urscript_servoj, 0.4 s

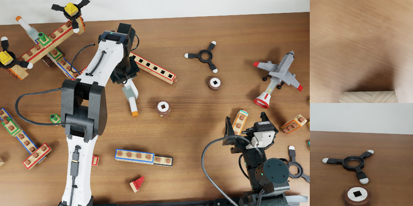R joints 3 1 0 -4 1 0, 243 -236 187, 99 6 -10, 6 -100 0, 96. L joints -16 143 121 -67 -1 -39, 469 120 28, 0 0 -100, 42 -91 0, 32. Camera 30 27 893, 36 -1 -93, -5 -100 -1
servoj([0.0611, 0.0140, -0.0053, -0.0745, 0.0107, 0.0033]) # right
rq_move(0) # right
servoj([-0.2710, 2.5003, 2.1090, -1.1739, -0.0131, -0.6860]) # left
rq_move(170) # left

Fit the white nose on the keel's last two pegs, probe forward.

servoj([-0.2710, 2.5002, 2.1095, -1.1741, -0.0131, -0.6772]) # left
rq_move(255) # left
